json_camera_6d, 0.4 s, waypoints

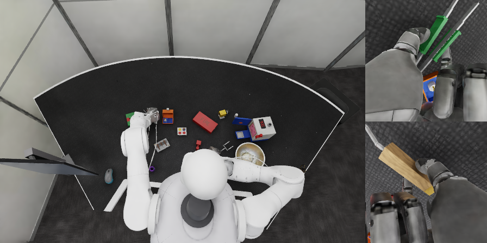R 200 233 1263, 37 12 92, 57 76 -33, 19, tips -49 -83 194, -47 -110 194, -28 -79 95, -8 -80 88, 11 -86 81. L -229 -36 1379, -37 -13 92, 79 -56 24, 28, tips -49 81 190, -49 120 192, -26 85 90, -5 87 85, 13 92 75. Camera 1293, 0 -40 -92
{"right": {"position": [0.200, 0.233, 1.263], "rotation": [0.738, -0.642, -0.207, 0.566, 0.757, -0.326], "gripper": 0.019, "thumb": [-0.049, -0.083, 0.194], "index": [-0.047, -0.110, 0.194], "middle": [-0.028, -0.079, 0.095], "ring": [-0.008, -0.080, 0.088], "little": [0.011, -0.086, 0.081]}, "left": {"position": [-0.229, -0.036, 1.379], "rotation": [-0.485, -0.819, -0.306, 0.793, -0.559, 0.241], "gripper": 0.028, "thumb": [-0.049, 0.081, 0.190], "index": [-0.049, 0.120, 0.192], "middle": [-0.026, 0.085, 0.090], "ring": [-0.005, 0.087, 0.085], "little": [0.013, 0.092, 0.075]}}

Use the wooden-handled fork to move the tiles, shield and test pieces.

{"right": {"position": [0.249, 0.147, 1.268], "rotation": [0.837, -0.472, -0.277, 0.360, 0.856, -0.371], "gripper": 0.001, "thumb": [-0.049, -0.083, 0.194], "index": [-0.047, -0.110, 0.194], "middle": [-0.028, -0.079, 0.095], "ring": [-0.008, -0.080, 0.088], "little": [0.011, -0.086, 0.081]}, "left": {"position": [-0.228, -0.036, 1.379], "rotation": [-0.485, -0.819, -0.306, 0.793, -0.559, 0.242], "gripper": 0.028, "thumb": [-0.049, 0.081, 0.190], "index": [-0.049, 0.120, 0.192], "middle": [-0.026, 0.085, 0.090], "ring": [-0.005, 0.087, 0.085], "little": [0.013, 0.092, 0.075]}}
